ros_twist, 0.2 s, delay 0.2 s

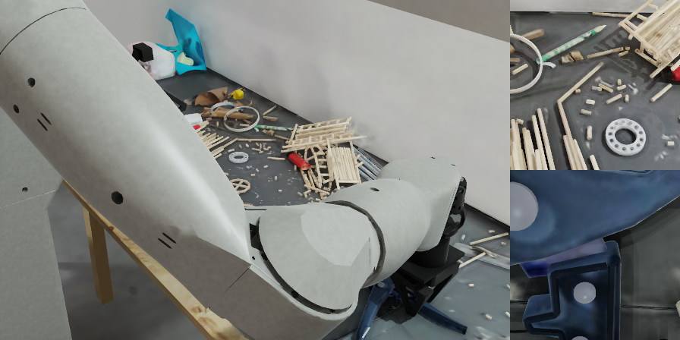R 539 -391 13, 0 0 -100, 100 9 0, 45. L 450 233 163, 94 -2 -34, -2 -100 1, 89. Camera -136 -877 703, 51 70 -49, 81 -59 0

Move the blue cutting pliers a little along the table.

right_twist: {linear: {x: -0.003, y: 0.000, z: -0.003}, angular: {x: -0.01, y: 0.01, z: 0.00}}
right_gripper: {position: 0.005}
left_twist: {linear: {x: 0.000, y: 0.000, z: 0.000}, angular: {x: 0.00, y: 0.00, z: 0.00}}
left_gripper: {position: 0.089}
